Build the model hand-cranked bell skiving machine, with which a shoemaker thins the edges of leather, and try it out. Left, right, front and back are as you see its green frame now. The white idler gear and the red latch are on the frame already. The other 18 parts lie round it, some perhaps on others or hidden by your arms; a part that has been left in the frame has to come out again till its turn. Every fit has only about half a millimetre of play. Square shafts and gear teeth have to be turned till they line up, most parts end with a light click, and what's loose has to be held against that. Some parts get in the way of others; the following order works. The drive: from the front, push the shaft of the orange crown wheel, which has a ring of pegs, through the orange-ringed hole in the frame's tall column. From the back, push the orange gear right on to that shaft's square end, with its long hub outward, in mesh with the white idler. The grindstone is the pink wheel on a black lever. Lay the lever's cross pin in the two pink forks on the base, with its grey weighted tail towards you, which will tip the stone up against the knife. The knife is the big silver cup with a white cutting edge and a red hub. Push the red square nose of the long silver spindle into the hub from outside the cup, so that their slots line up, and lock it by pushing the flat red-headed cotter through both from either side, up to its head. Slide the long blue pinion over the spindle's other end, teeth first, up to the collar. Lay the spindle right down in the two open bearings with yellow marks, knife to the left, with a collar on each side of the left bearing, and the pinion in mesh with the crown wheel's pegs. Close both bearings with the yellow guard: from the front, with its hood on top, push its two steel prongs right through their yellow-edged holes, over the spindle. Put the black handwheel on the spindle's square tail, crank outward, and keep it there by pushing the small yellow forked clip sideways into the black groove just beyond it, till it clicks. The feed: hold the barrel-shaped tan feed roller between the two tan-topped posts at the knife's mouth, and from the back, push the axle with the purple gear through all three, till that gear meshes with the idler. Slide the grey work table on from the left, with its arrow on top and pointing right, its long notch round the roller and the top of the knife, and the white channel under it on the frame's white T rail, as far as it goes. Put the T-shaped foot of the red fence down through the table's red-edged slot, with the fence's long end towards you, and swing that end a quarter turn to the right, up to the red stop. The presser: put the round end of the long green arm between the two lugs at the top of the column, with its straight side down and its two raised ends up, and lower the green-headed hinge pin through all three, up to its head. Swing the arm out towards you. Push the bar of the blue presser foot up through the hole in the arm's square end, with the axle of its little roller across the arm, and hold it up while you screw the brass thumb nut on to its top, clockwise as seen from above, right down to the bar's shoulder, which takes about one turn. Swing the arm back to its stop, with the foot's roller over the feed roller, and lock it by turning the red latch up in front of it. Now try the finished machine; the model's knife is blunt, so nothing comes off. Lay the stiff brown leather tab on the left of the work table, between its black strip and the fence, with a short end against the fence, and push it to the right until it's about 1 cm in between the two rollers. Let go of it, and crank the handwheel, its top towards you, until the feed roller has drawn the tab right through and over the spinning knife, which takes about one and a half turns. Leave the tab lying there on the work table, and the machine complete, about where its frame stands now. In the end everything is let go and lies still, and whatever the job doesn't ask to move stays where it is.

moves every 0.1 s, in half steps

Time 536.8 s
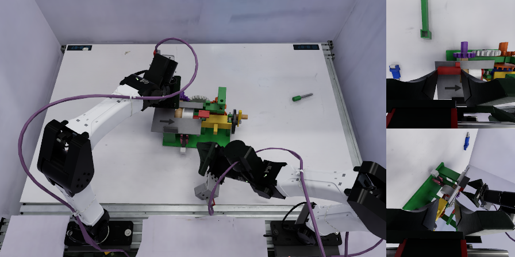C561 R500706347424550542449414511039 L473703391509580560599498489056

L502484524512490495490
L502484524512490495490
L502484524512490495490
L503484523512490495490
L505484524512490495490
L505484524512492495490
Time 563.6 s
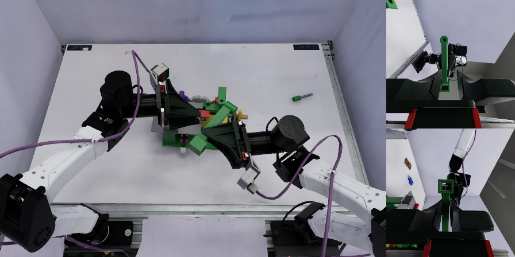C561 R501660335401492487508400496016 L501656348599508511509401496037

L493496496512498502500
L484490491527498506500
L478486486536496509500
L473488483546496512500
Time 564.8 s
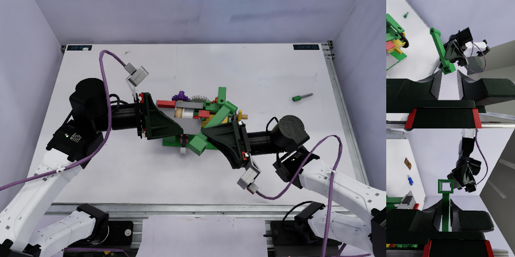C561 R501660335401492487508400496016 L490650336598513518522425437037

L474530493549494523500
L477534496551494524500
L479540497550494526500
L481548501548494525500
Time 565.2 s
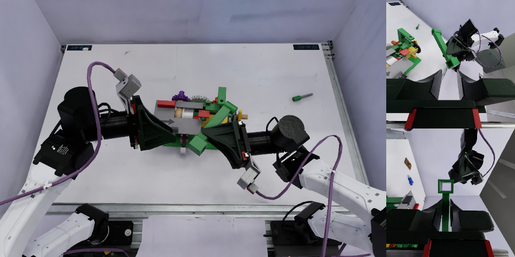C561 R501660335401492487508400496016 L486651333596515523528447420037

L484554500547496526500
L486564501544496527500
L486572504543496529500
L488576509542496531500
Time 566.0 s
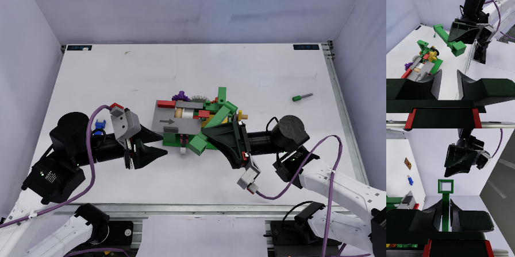C561 R501660335401492487508400497016 L480659329593519530531500405037

R494498510492502498490 L492578518542498531500
R484496528481504494490 L494574519544498532500
R475494545469508490490 L493572524544496532500
R466500561457510483490 L500574525546496533500
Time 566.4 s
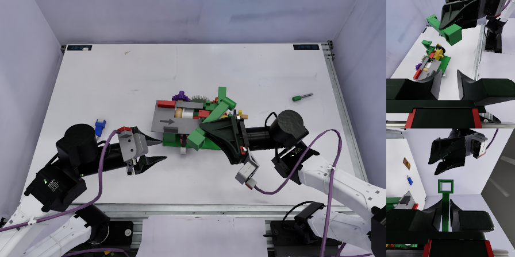C561 R499657338401493489507400502016 L479666329592523533527525407037

R462512568447512480490 L503574527547496531500
R460522567442512477490 L515578531547498531500
R462530564439514475490 L523578536547496531500
R466534557441514474490 L542576531545496525500
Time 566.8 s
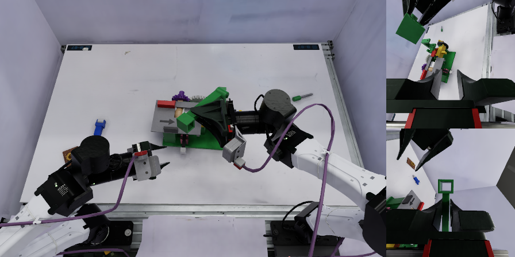C561 R494655348400499496500403523016 L482677329589529534518547414037

R472534551443514475490 L557578525542494523500
R478534538453510478490 L553566525534492517500
R480536535454510479490 L555560524529488509500
R481536530456510480490 L556552522527484501500
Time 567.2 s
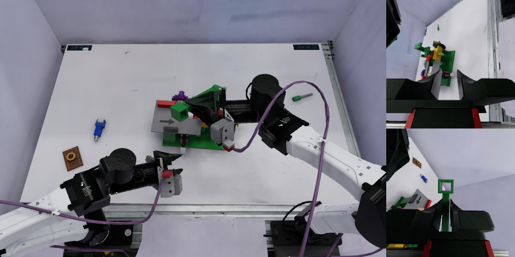C561 R491657355400507502495410542016 L491688329587534535508561421037

R480532528458508481490 L556548515524486498500
R480532528456510480490 L554548530521488496500
R479534529453512478490 L548542557518486492500
R484532521460510482490 L534526558513488489500
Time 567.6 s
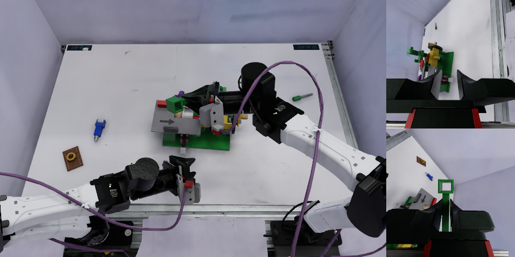C561 R488658360401515507491419558016 L499699331585537538504566425037

R485534519458510481490 L521512560511490488500
R487540520454512479490 L513498555511492485500
R483538522449514476490 L511496538508496486500
R483540522447516475490 L509506517503500490500
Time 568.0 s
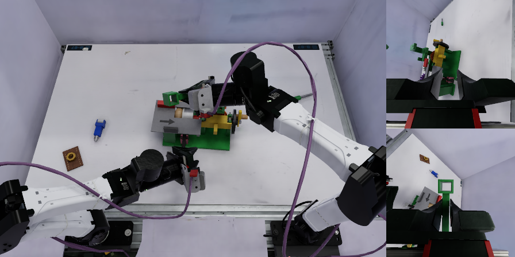C561 R486660365404525510490431572016 L501700340584533544510570429037

R488546516446518474490 L507502499502502492500
R493550512444518473490 L504504497499502493500
R496554507444520473490 L501510498
R498554503445520471490 L499512497
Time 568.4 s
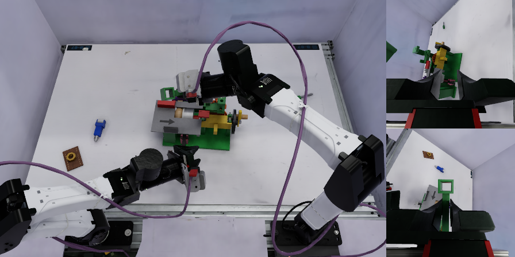C561 R484663369408537513492450586016 L502698340585530543511570430037

R501556498445522471490 L499514497
R505556496446522470490 L497516498
R508564493446522470490 L498510499
R510568490447522468490
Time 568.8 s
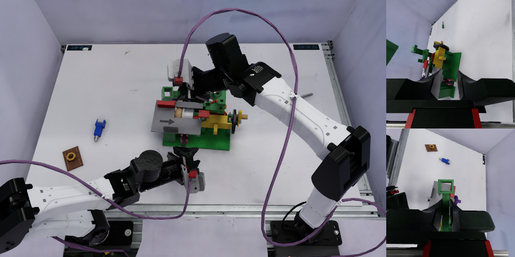C561 R485668371415551514498470595016 L501700340585530543511570430037

R512586486449524469490
R514598483449524469490
R515608481457520474490
R513602482466514479490
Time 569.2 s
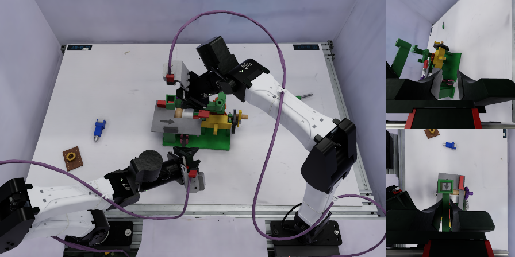C561 R487679370424564512507489599016 L502700340586529543512570429037

R510592483474510485490
R508586482479506488490
R505576491484504491490
R502562501489502496490
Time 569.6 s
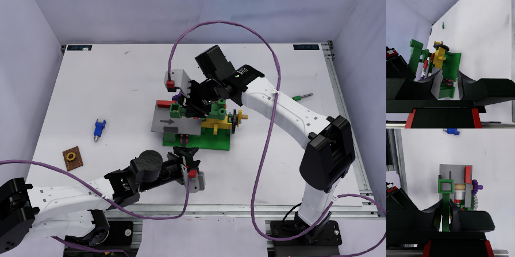C561 R489688369429570511511496599016 L502700340586529543512569429037

R498550508492500498490
R500544509494500499490
R499542506494500499490
R503540504494500499490
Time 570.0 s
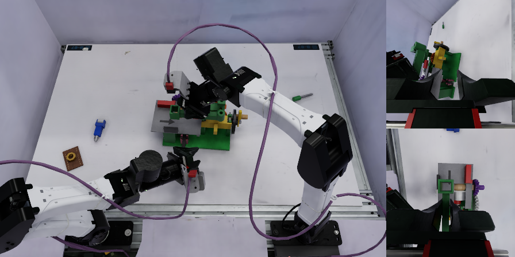C561 R489691369430570510511497599016 L502700340586529543512569429037

R502536508494498499490
R504534514493498501490
R503530515493498501490
R502524513
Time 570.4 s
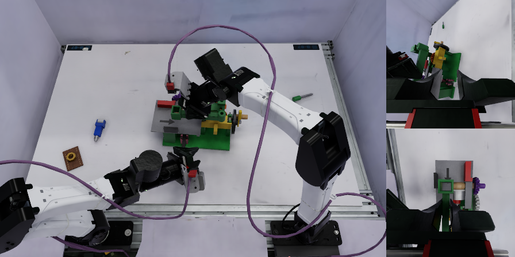C561 R490694371431571510513498599016 L502700340586529543512569429037

R497514505
R495508502498494503490
R493506501498494503490
R493506501498494503490
R493506501498496503490
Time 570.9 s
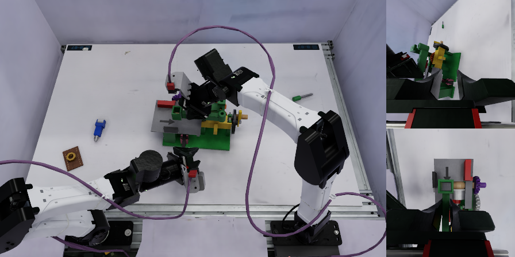C561 R490695371431572510513499599016 L501700340585530543511569429037

R495502502498496503490
R495496502
R497494501
R497494501
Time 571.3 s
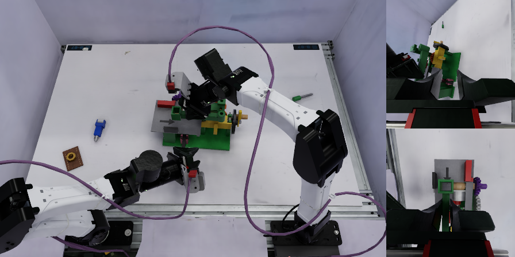C561 R489696371430571508512500599016 L501700340585530543511569429037

hold
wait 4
R503504506
R507510513499500497490
R507510513
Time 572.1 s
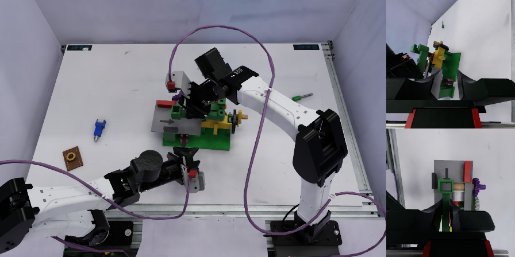C561 R489695373430571508511499599016 L501700340585530543511569429037

R507510508
R505510498
R504506493
R504506493
R504506493
R504506493
R501504494
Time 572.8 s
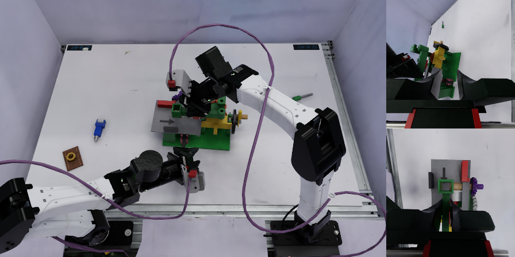C561 R490696374430571509511499599016 L501700340585530543511569429037

R499500497498500499490
R497496501
R496494503
R496496503
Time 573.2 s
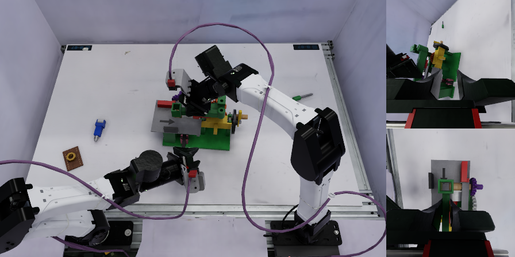C561 R489695374430571509511499599016 L501700340585530543511569429037

R499500502
hold
R503504499
hold
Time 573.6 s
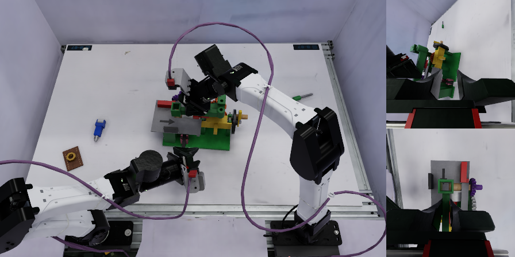C561 R489695374430571509511499599016 L501700340585530543511569429037

R502502501
R501502503
hold
R503502504
R503502502
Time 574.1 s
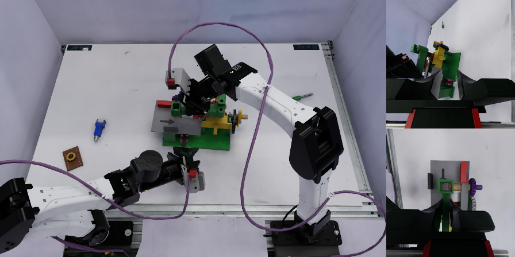C561 R489695375430571508511499599016 L501700340585530543511569429037

R503500504
hold
hold
R499500502
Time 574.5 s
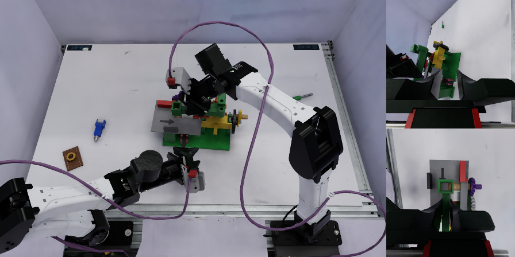C561 R490695375430571508511500599016 L501700340585530543511569429037

hold
R500500504
hold
hold
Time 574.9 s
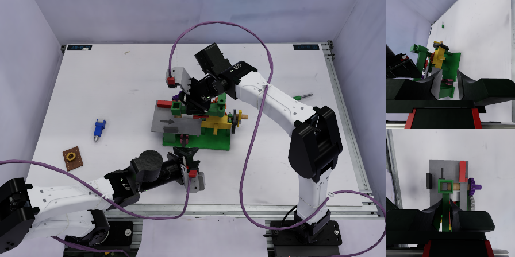C561 R489695376430571508511500599016 L501700340585530543511569429037

R501500503
hold
R500500504
hold
hold
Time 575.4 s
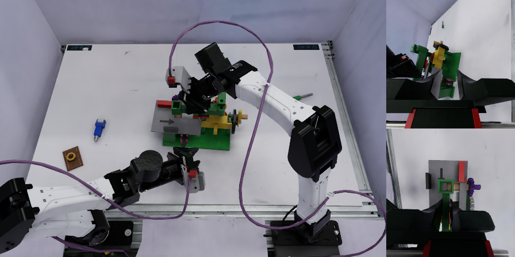C561 R489695376430571508511500599016 L501700340585530543511569429037

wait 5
R500500504502500501490
R501498510
R502498513
R501500514
R501500514
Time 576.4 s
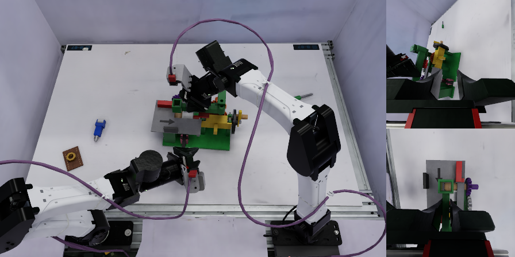C561 R490695378430571509512499599016 L501700340585530543511569429037

R500500512
R500500512
R501500510
R502500508
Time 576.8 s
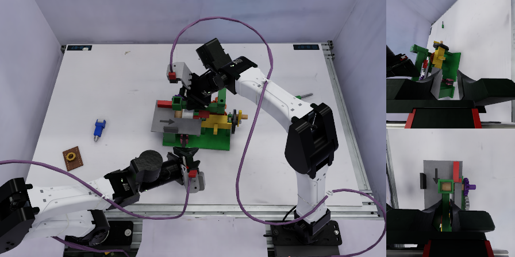C561 R490695380430571509512499599016 L501700340585530543511569429037

R502500508
R500500504
hold
hold
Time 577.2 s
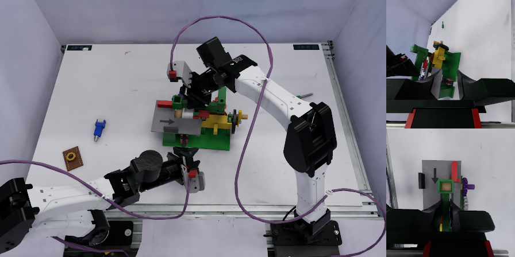C561 R490695381430571509511499599016 L501700340585530543511569429037

hold
hold
R500500500501498498523
R500500500501498498523
R500500500500500500521
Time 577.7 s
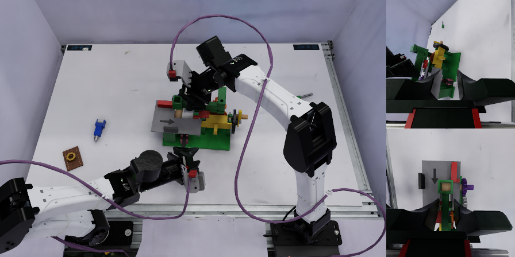C561 R490694381430570509511498599037 L501700340585530543511569429037

R502504497
R504502497
R507496499500500500500
R509490500
R511486501
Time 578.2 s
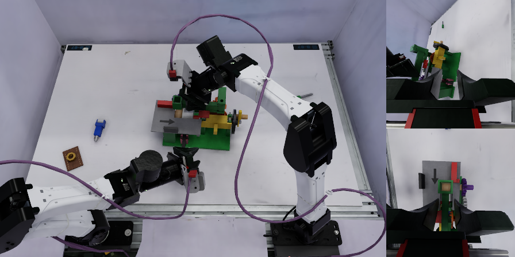C561 R490694381430570509511498599038 L501700340585530543511569429037

R508486502
R505486503
R503490502
R504492500
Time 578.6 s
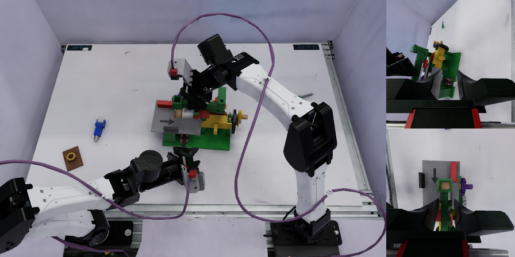C561 R491693382429570509511498599038 L501700340585530543511569429037

R508482498
R515468494
R531446494500502500500
R545424493498502499500
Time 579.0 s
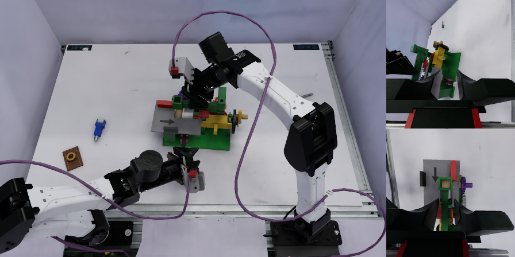C561 R492691382430571508511499599038 L501700340585530543511569429037

R574402495501502498500
R597390495502500497500
R608416499506500490500
R610442500508500482500
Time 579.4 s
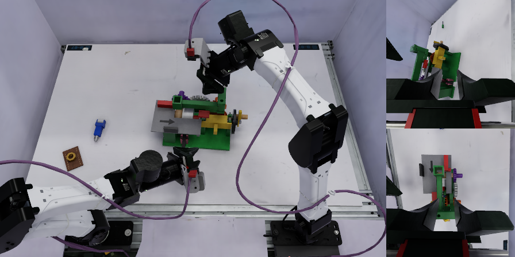C561 R505678386431571512514496599038 L501700340585530543511569429037

R603468500508498477500
R596492508512496470500
R595508523515498465500
R597528536515498460500
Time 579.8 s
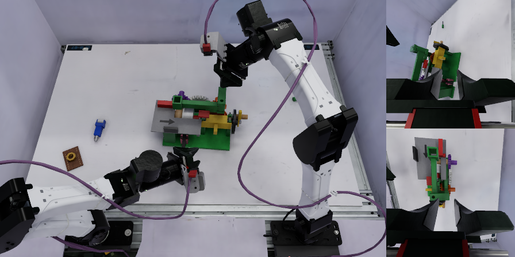C561 R517674389437576516512489599038 L501700340585530543511569429037

R574530528511500467500
R575538533511500465500
R579542535510498462500
R587548542510498457500
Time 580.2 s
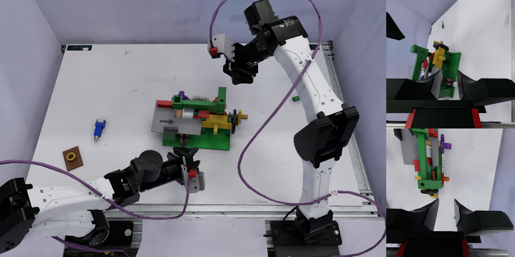C561 R527677394447583520508481598038 L501700340585530543511569429037

R597550548509498455500
R600550547510498453500
R597542543509496455500
R599540540509494452506
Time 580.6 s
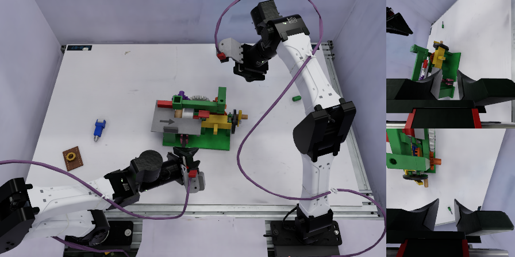C561 R539683401462589524503476597038 L501700340585530543511569429037

R600540538507494451506
R598538534506494453500
R600538531502492451500
R602538530501492450500
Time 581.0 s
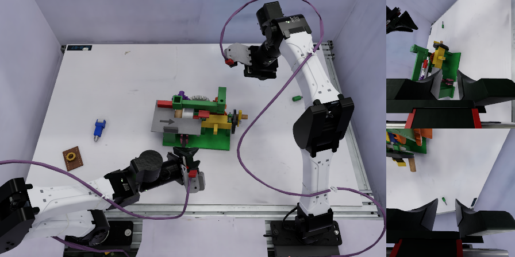C561 R550688406477594525495473596043 L501700340585530543511569429037

R597534527500492452500
R602538523498492451500
R606536520496490450500
R599532519495490451500
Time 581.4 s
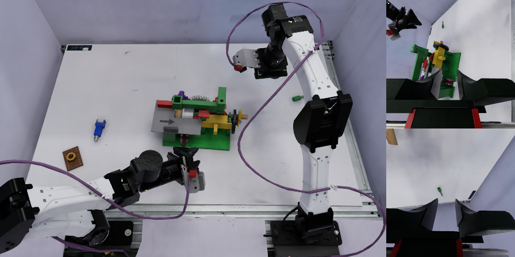C561 R562693411493597525486474596043 L501700340585530543511569429037

R600540517491490451500
R601548516489488450500
R593544513490490453500
R593550511489490455500
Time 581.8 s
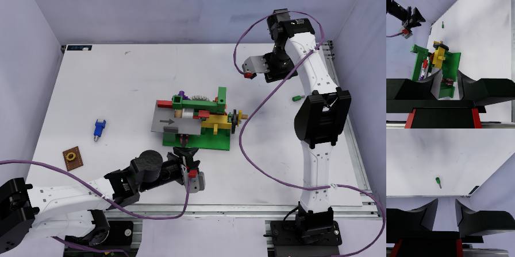C561 R574699413508597522476481595043 L501700340585530543511569429037

R588562506486490455500
R585576504482490458500
R571590496484492463500
R557590493487494470500
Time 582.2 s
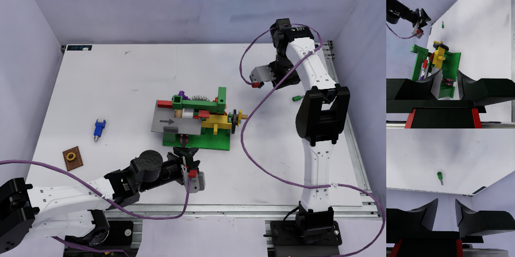C561 R583709414520597515470491595043 L501700340585530543511569429037

R543580489490496476500
R532562495496496479500
R527538501500498484500
R526536494497500485500
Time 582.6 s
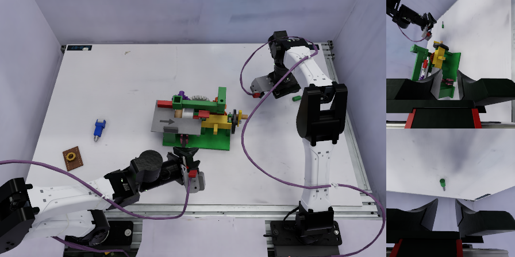C561 R585718413523596513467495594043 L501700340585530543511569429037

R526532490497500485500
R525536484494502485500
R524534481494502485500
R522526485496502486500
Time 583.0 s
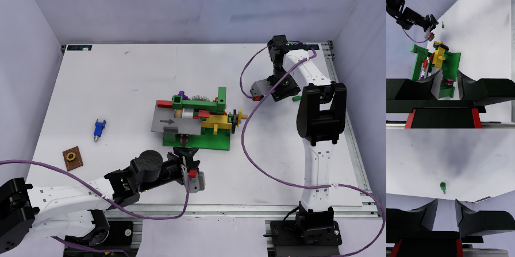C561 R585722413524596513467496594043 L501700340585530543511569429037

R523526483496502486500
R523526483496502486500
R524524481496502486500
R522516485496502486500
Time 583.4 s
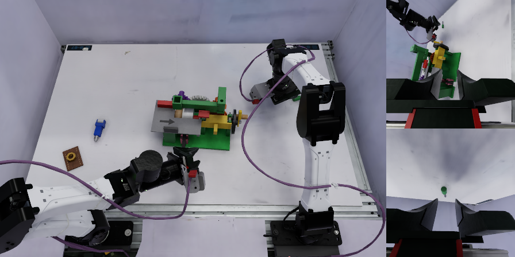C561 R585726412524596512467496594043 L501700340585530543511569429037

R524510486496502486500
R523502488496502486500
R523502488496502486500
R523502488496502486500
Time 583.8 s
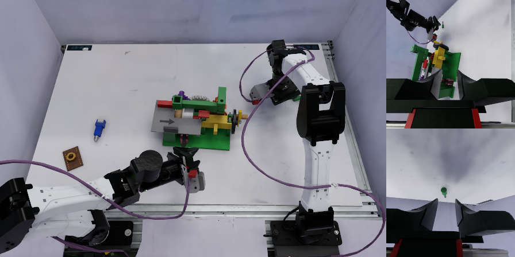C561 R585726412524596513467496594043 L501700340585530543511569429037

R524502486496502486500
R519504486495502488500
R516504488496502491500
R507498495
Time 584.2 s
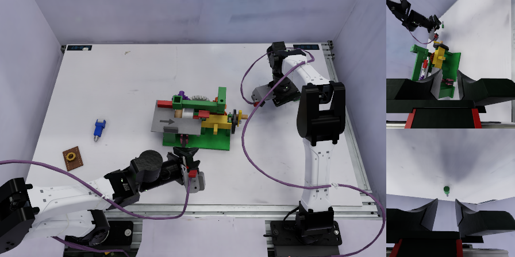C561 R588726411529595511467499595043 L501700340585530543511569429037

R502500497
hold
R497502496
R497502496
R497502496
R497502496
R497502496
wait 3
R506514497496500503500
R515528494494500503500
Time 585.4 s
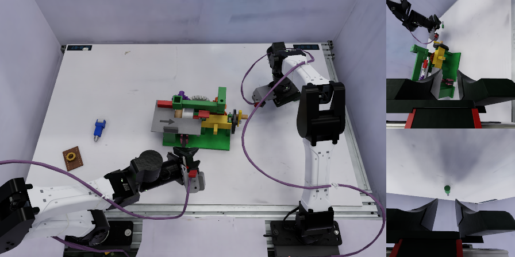C561 R588727410530595511468500595043 L501700340585530543511569429037

R515530494494500503500
R513530493494500503500
R506528497495498504500
R500520500
